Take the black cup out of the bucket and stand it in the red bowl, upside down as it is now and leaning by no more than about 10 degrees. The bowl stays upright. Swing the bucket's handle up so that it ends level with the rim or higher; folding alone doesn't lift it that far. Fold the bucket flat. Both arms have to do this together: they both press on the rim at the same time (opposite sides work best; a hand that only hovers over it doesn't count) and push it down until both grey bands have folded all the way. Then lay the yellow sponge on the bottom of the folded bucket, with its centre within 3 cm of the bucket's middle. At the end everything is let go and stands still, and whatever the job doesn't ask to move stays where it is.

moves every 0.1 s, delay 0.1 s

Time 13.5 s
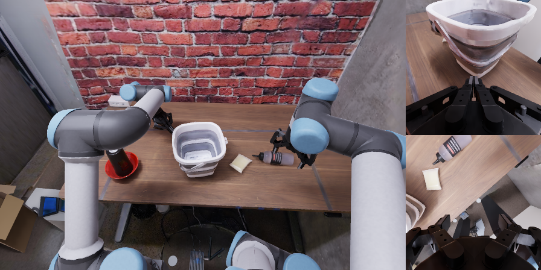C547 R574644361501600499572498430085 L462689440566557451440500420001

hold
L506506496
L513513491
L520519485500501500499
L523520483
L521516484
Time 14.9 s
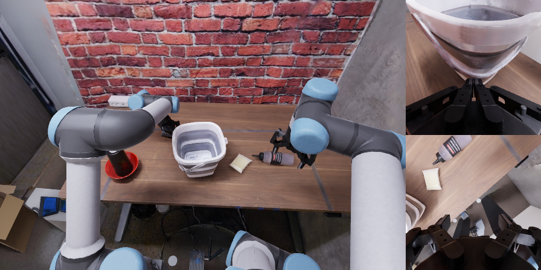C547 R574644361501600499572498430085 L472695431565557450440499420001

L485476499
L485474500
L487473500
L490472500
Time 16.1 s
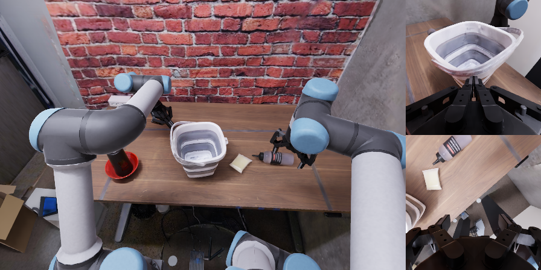C547 R574644361501600499572498430085 L465669431565557450440499420001

L507477500
L505485501
L502492500
L500496500
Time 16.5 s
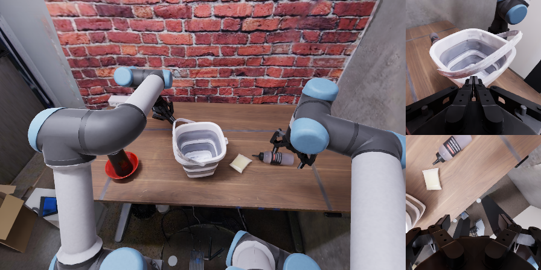C547 R574644361501600499572498430085 L467663431565557450440499420001

L500497500
L500497500
L500497500
L500498500
hold
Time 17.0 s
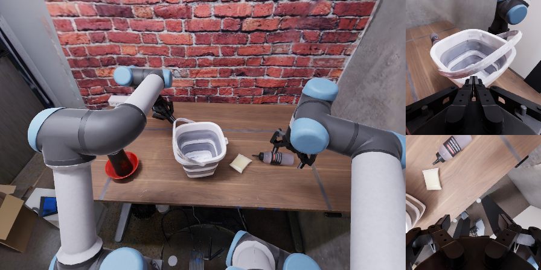C547 R574644361501600499572498430085 L467663431565557450440500420001

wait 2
R489502504501499501493 L492499506501501501499
R478503508502497502493 L484500513502501502499
R454507517504494503478 L495489523509503508499
R439510522505492504484 L511480528516504514499
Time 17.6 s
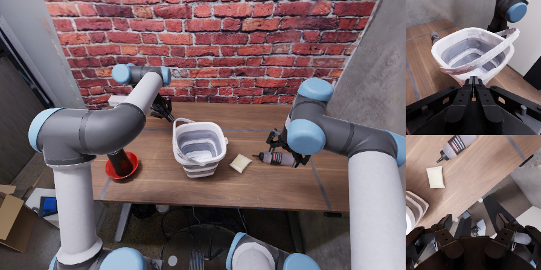C547 R568644363500600501573501432077 L464661434563560451439500421001

R426513526505491505468 L534474525522506520499
R425513527505491506483 L543477518523506522499
R423513528506491506467 L558491501523506522499
R422512528506491506482 L564503490522506521499
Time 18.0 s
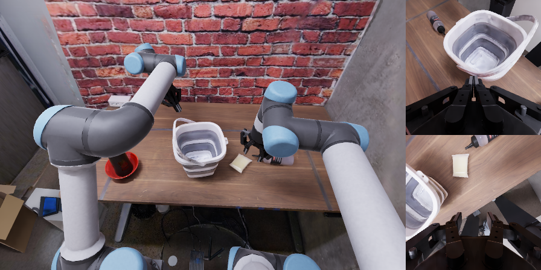C547 R543649371493600507580510441045 L475653442542584466433503426001

R422512528506491506467 L556519483519506517499
R423512528506491506482 L544525487515505513499
R434519524505492505473 L522528492508502507499
R445527520504493504488 L510523497504501504499
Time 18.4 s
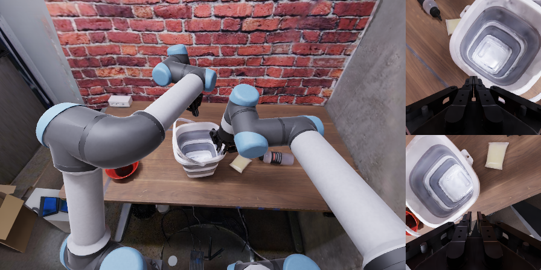C547 R514653380484598513585520451011 L494659438521596483427504432001

R469529511502496502490 L500514500
R486526505 L500507500
R498515500 L500503500
R499507500 L500503499
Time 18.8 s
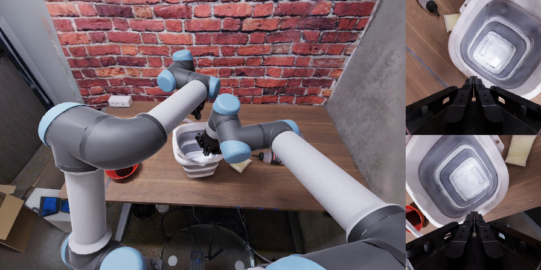C547 R504663383481597514587523456001 L495663438519597486427504432001

L500503499
L500502500
hold
hold
